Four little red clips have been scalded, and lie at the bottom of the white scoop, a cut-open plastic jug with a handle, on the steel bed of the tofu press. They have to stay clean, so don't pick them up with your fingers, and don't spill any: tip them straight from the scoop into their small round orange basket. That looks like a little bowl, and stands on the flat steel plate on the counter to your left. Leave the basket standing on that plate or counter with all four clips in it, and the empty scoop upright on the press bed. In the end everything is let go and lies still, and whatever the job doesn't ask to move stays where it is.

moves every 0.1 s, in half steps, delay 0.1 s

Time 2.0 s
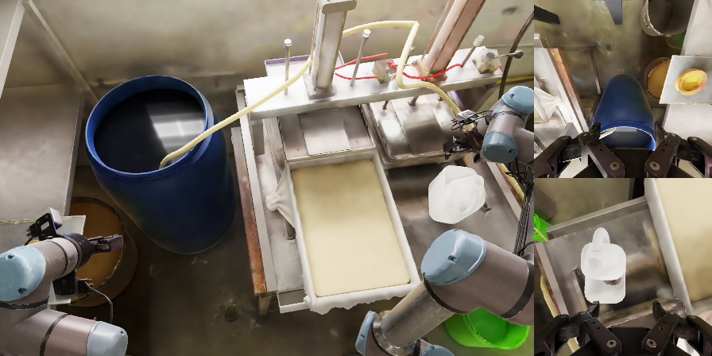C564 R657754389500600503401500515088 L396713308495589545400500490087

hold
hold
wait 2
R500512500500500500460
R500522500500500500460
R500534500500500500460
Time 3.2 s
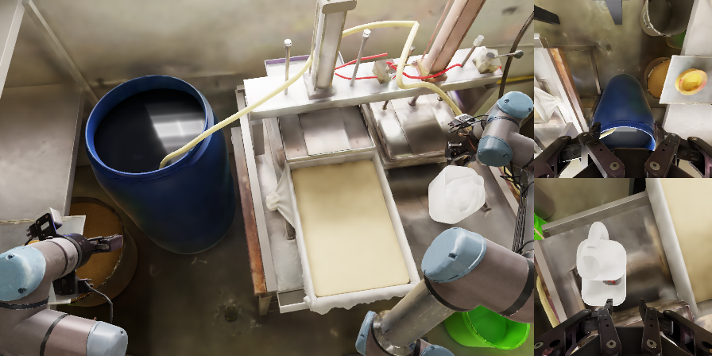C564 R657760389501600504401500515044 L396713308495589545400500490087

R501550496
R501550498
R501550498
R501550498
R501538498
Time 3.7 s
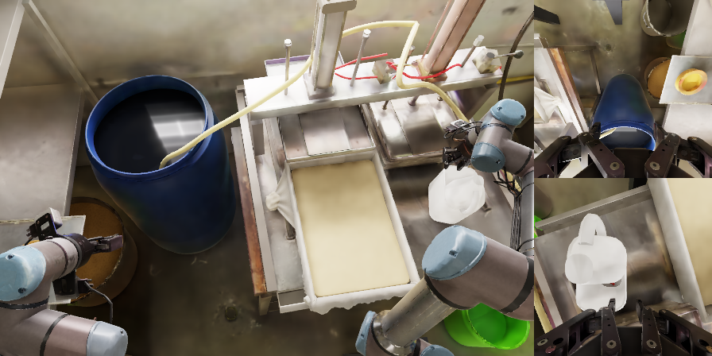C564 R657767389501600504401500516038 L396713308495589545400500490087

R501538496
R501536496
R501532496
R501532496
R501530498
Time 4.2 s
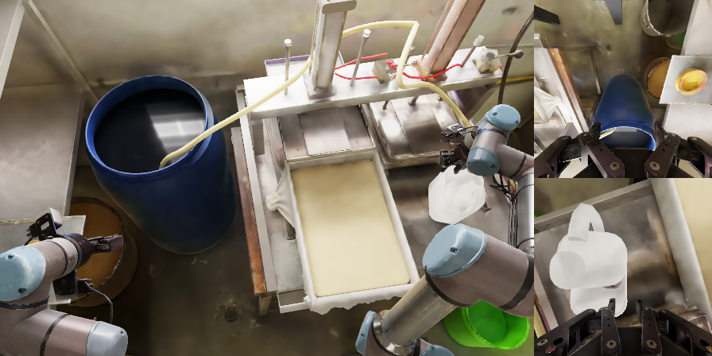C564 R657773389501600504401500516038 L396713308495589545400500490087

R499530498
R499526498
R499524498
R499524498
R499522498
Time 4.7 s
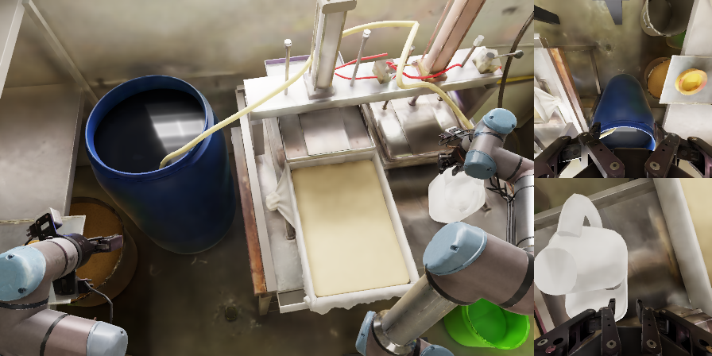C564 R657776389501600504401500516038 L396713308495589545400500490087

R499522498
R499520498
R499518498
R499516498
R499514498
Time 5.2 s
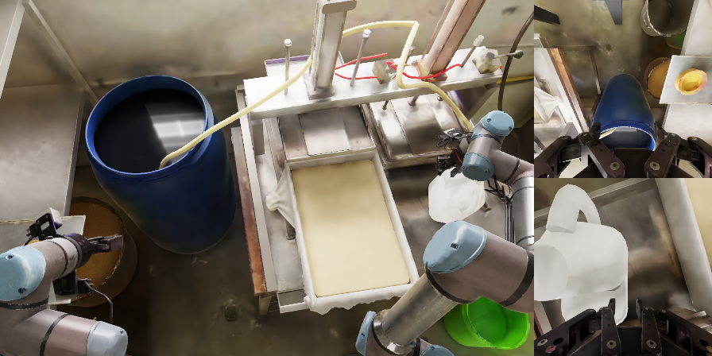C564 R657779389501600504401500516038 L396713308495589545400500490087

R499514498
R501512498
R501512498
R499512498
R499512496
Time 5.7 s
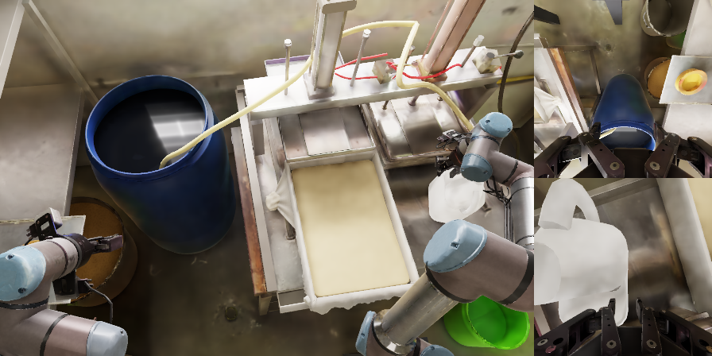C564 R657781389501600504401500516038 L396713308495589545400500490087

R499512496
R499512498
R501510498
R501510498
R501510498
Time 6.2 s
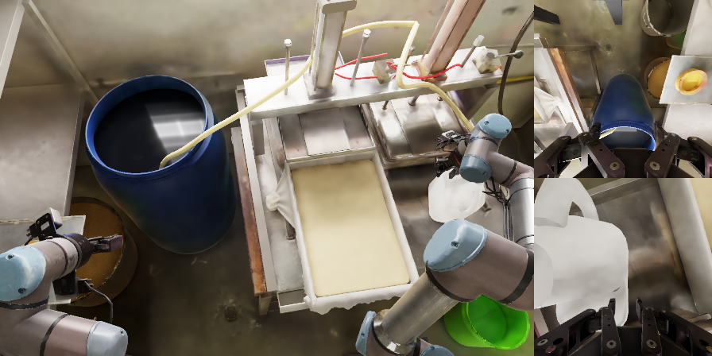C564 R657782389501600504401500516038 L396713308495589545400500490087

R499510498
R499510498
R499508496498502499462
R499506496498502499462
R499504498500502500462
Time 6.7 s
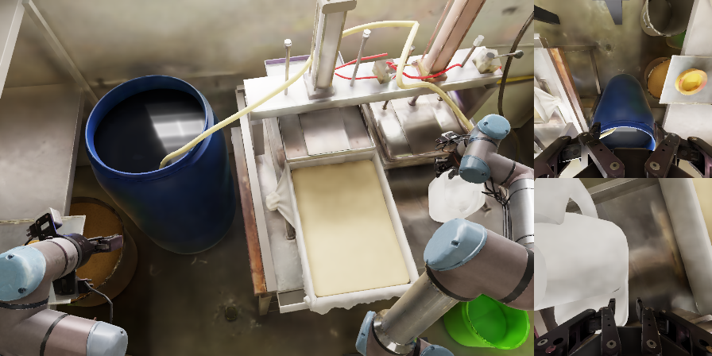C564 R657783389501600504401500516038 L396713308495589545400500490087

R499504498
R499504498499500502473
R499502498499500502488
R499502498499500502495
R499502498499500502495
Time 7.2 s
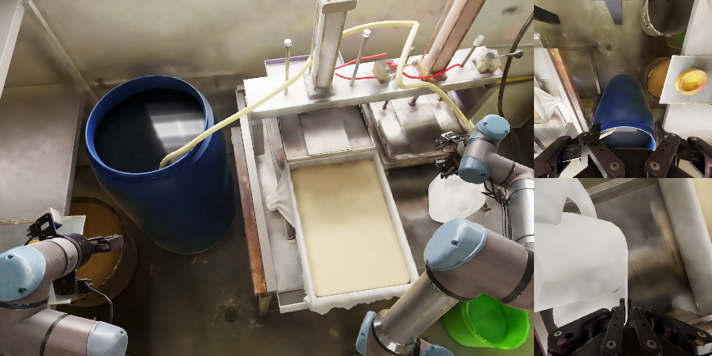C564 R657783389501600504401500517005 L396713308495589545400500490087

R501502498500500500495
hold
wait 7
R499486496
R497472495
R484436481
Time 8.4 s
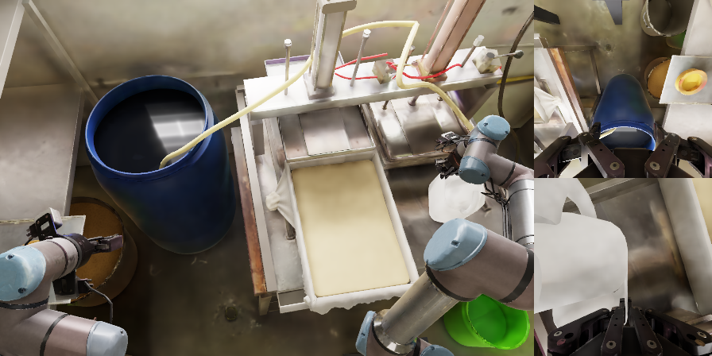C564 R657783389500600504401500517005 L396713308495589545400500490087

R473402470500502500495
R460372456501510498495
R449358443501516498495
R439352434501524498495
R434350427501530498495
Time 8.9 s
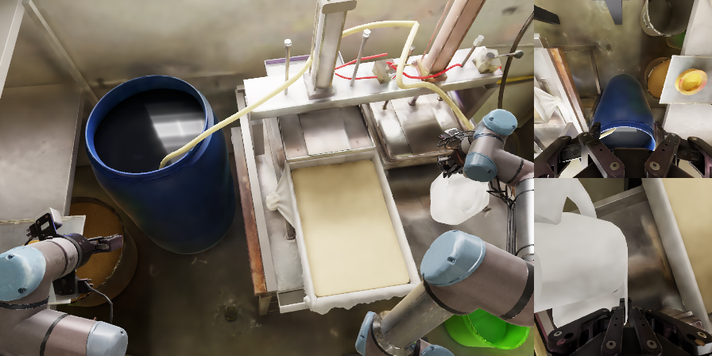C564 R652770383500600503402500520005 L396713308495589545400500490087

R430350421500532500495
R445386440500526500495
R444386438500526500495
R441384435501524498495
R434374427501524498495
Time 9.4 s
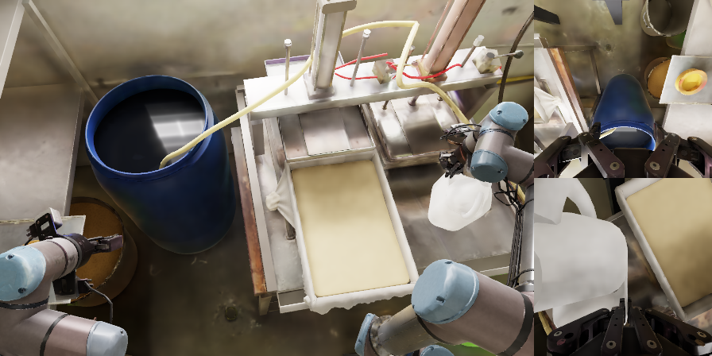C564 R643750373501600502406500534005 L396713308495589545400500490087

R428366421501524498495
R423362416502522499495
R422360413502518499495
R439392432502512499495
R439392432500510500495
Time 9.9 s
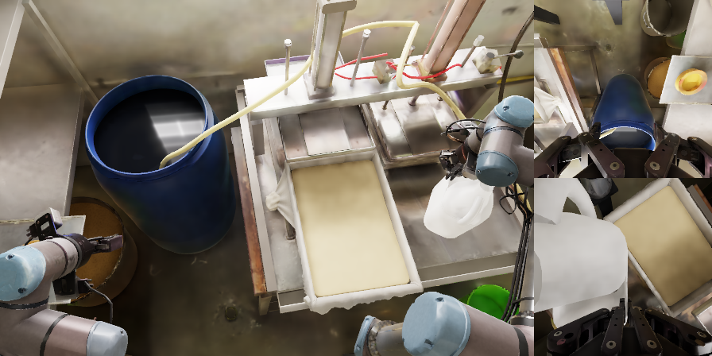C564 R632732361501600503411500545005 L396713308495589545400500490087

R447406441500506500495
R451412444
R463434459
R476454473
R487472486
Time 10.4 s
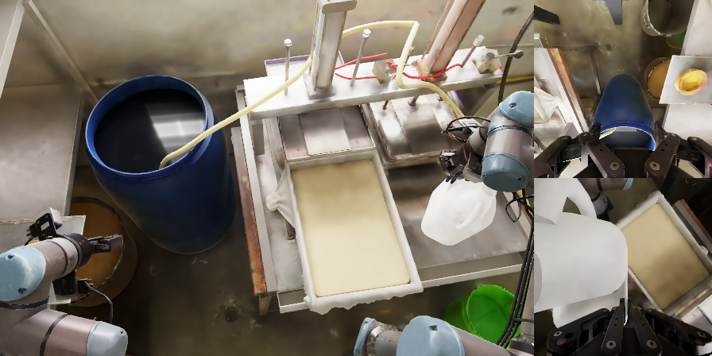C564 R624719353501600502412500548005 L396713308495589545400500490087

R494484492
R497490497
R499492498
R500494500
R500496500
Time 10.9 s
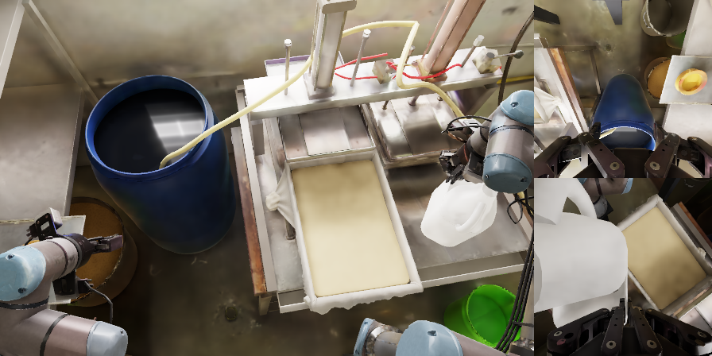C564 R623716351501600502412500548005 L396713308495589545400500490087

hold
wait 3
R495500505
R478500519500502500495
R452500541500504500495
R417502565500506500495
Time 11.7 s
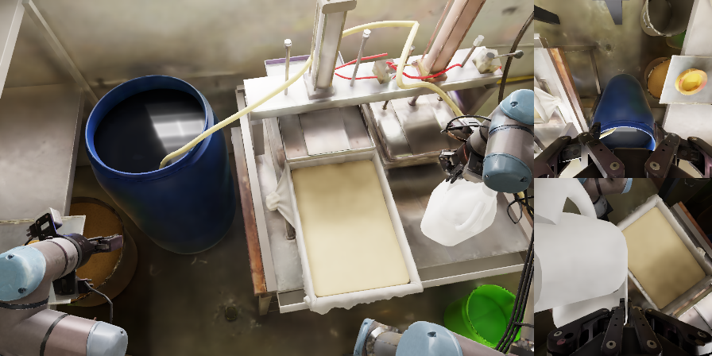C564 R622715352502600503413500548005 L396713308495589545400500490087

R376504587500508500495
R334506605500510500495
R289512616500512500495
R246520617500514500495
R291518588500512500495
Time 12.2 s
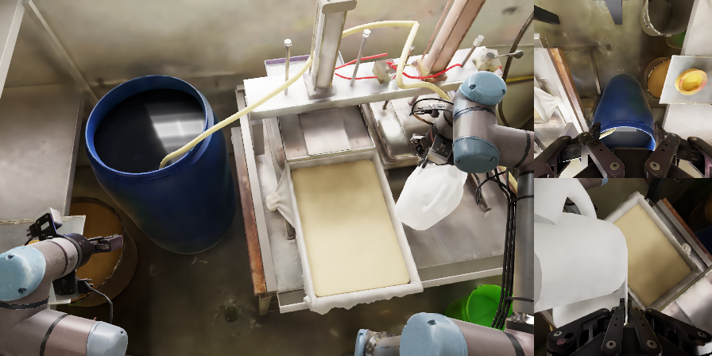C564 R603716365502600503415500552005 L396713308495589545400500490087

R260526577498512499495
R228532565498514499495
R279528547498510499495
R241538533500512500495
R211546515500512500495
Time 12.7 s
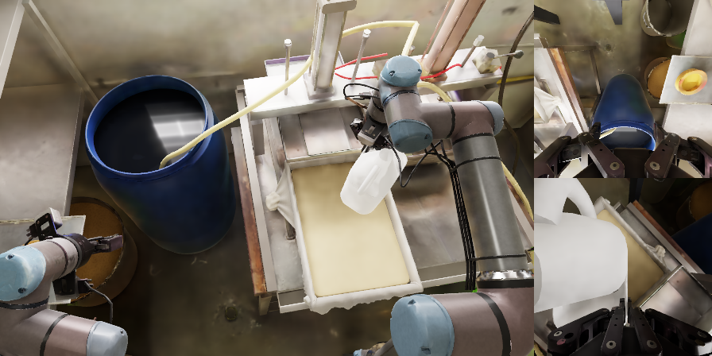C564 R566719377502600502418500558005 L396713308495589545400500490087

R265540506500510500495
R234548488500510500495
R222554466500512500495
R277544468500508500495
R265550450500510500495
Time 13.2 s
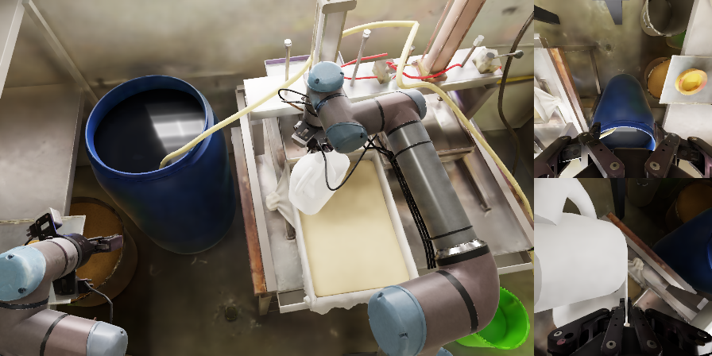C564 R527725378502600503422500562005 L396713308495589545400500490087

R270552437500508500495
R273554428500508500495
R298550428500508500495
R345540438500506500495
R398528456
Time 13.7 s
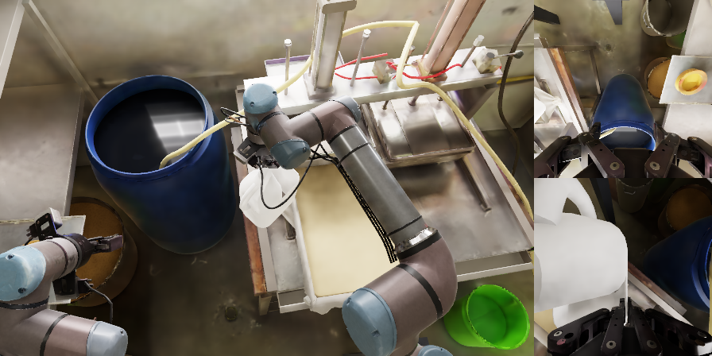C564 R493732369502600503425500566005 L396713308495589545400500490087

R441518474
R468512487
R485508494
R494504498
hold
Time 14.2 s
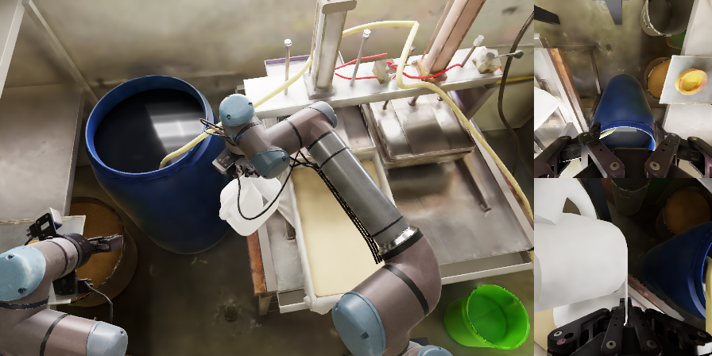C564 R483735364502600503426500567005 L396713308495589545400500490087

R503500503
R505500503
R505498503
R506498502
R504498501
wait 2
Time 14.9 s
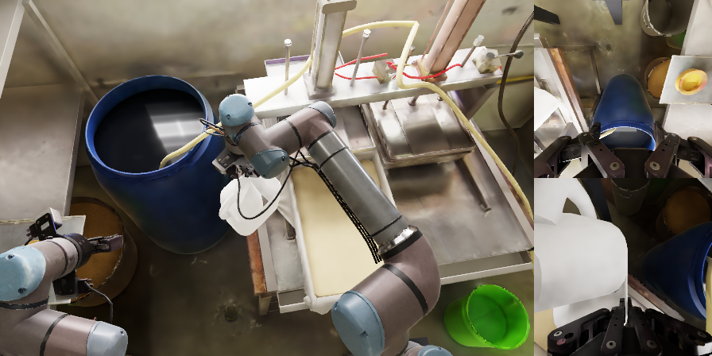C564 R483736365503600503426500567005 L396713308495589545400500490087

hold
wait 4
L505500503
L517502515504506499500
L535506532509512496500
L560508553516520494500
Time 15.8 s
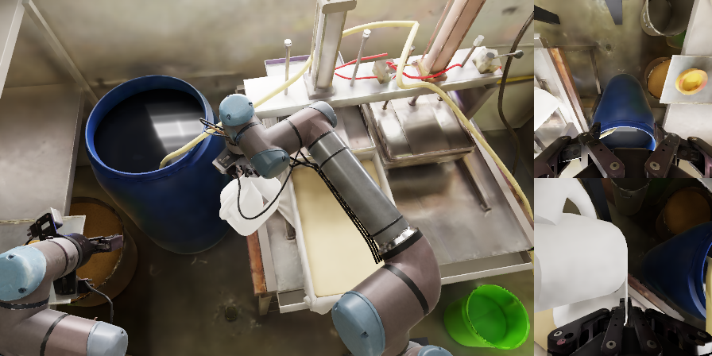C564 R483735365503600503426500567005 L397713308496589546400500491087

L587512570522530493500
L613514582527538491500
L636514588534544490500
L655514586537550487500
L669512580541554486500
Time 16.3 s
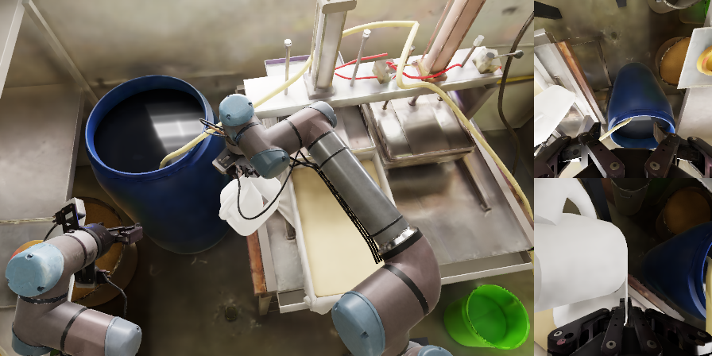C564 R483735364503600503426500567005 L410715319507583556400504507087

L681510566543558485500
L687506551545558485500
L688504533547560486500
L680500514547558486500
L670498497545556485500
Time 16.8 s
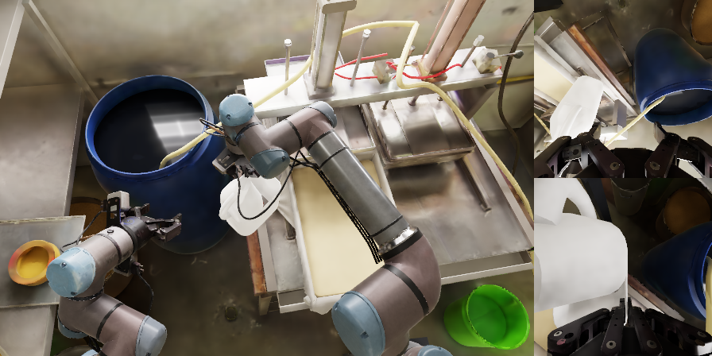C564 R483735364503600503426500567005 L437716329531567568407507537087

L655496483543552485500
L635494474539546485500
L614494468534540488500
L591494470527532491500
L565496474520524493500
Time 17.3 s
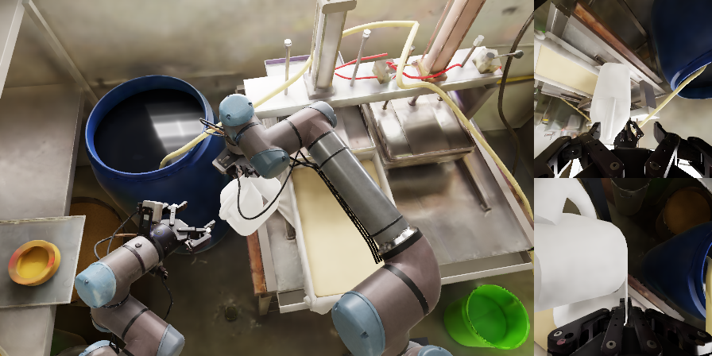C564 R483735364502600503426500567005 L459715327554549569420502560087

L542498482514516495500
L523500490507508498500
L512502495502504499500
L507502498
L504502499
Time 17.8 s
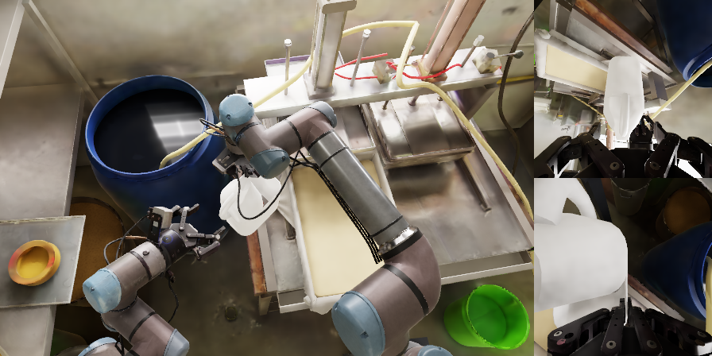C564 R483735364503600503426500567005 L465715324560542568425500566087

hold
hold
hold
hold
hold
L505502505500500500460
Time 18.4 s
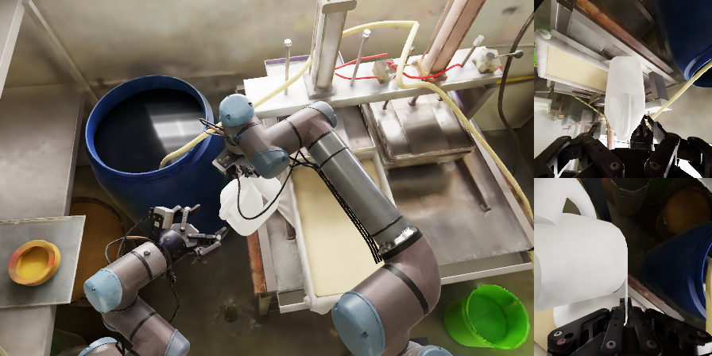C564 R483735364503600503426500567005 L466715324560543567425500567087

L510506511502500501460
L513508514502500501460
L516508517
L516508517500500500464
L516508517500500500478
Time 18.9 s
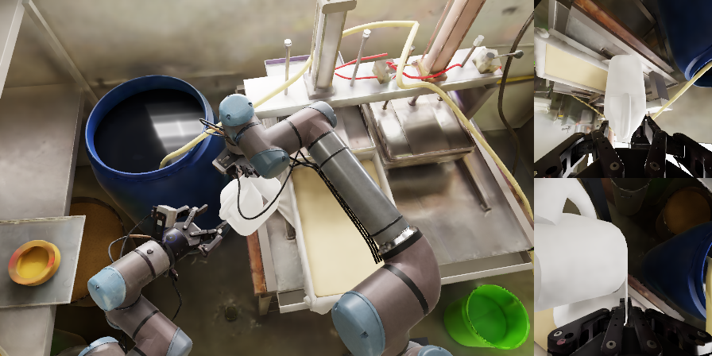C564 R483735364503600503426500567005 L467716326560542568425500567057

L515506514500500500492
L515504514501500498494
L513504514
L511504513
L511502511
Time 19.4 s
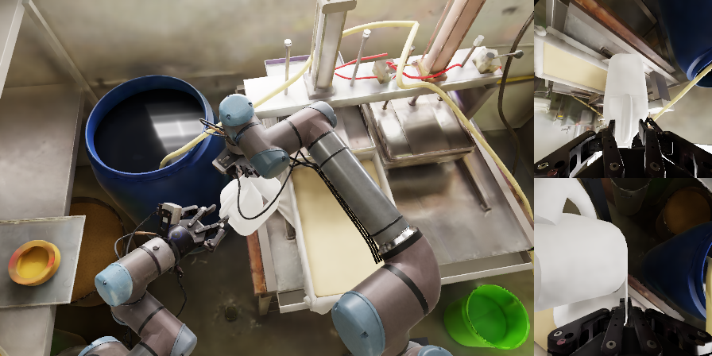C564 R483735364503600503426500567005 L470717328560542568425500567042

L510502511
L510502509
L508500508
L506500508
L506500508
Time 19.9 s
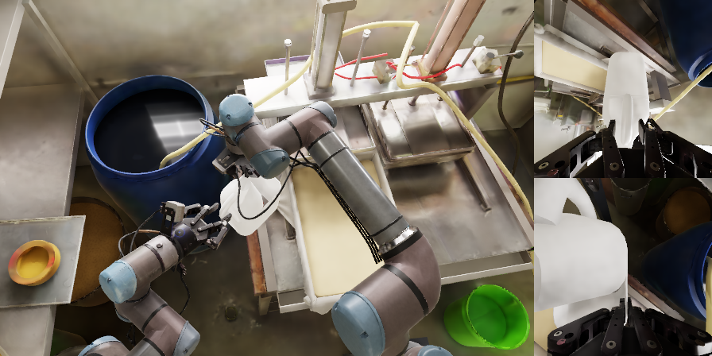C564 R483735364503600503426500567005 L471718329561542567425500567041

L504500507
L504500507
L505500505
L505500505
L505500505
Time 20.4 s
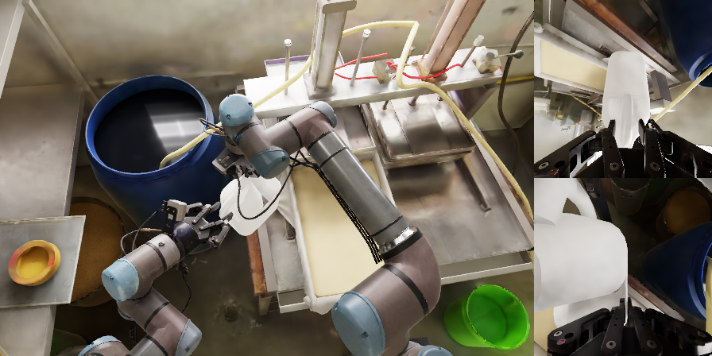C564 R483735364503600503426500567005 L472719330561542567425500567041

L507500506
L506500508
L506500508
L504498507
L503498505
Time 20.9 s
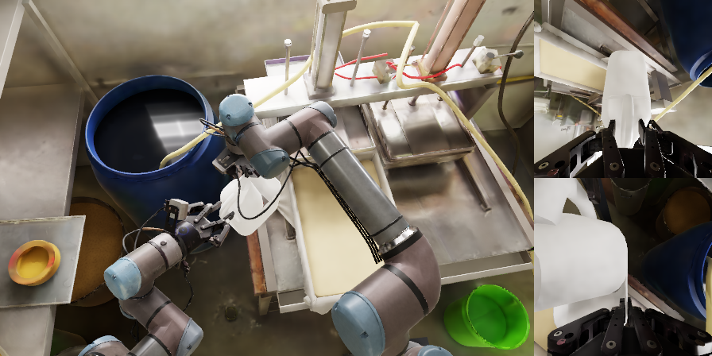C564 R483735364503600503426500567005 L473719331561542567425500567041

L503498503500500500460
L501496502500500500460
L501496502500500500460
hold
L500498500500500500467
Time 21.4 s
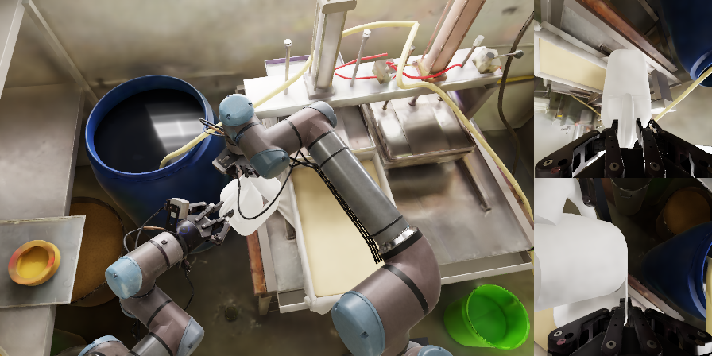C564 R483735364503600503426500567005 L473719331561542568425500567027

L500500500500500500479
L500500500500500500479
L500500500500500500479
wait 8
R500500500500500500527
R500500500500500500527
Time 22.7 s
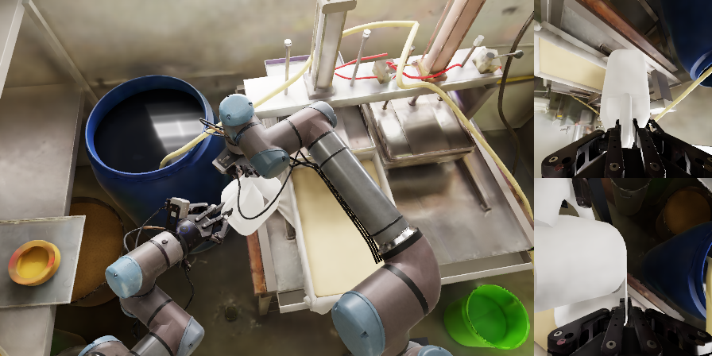C564 R483735365503600503426500567005 L473719332561542567425500567021

R500500500500500500527
R500500500500500500527
R500500500500500500518
hold
hold
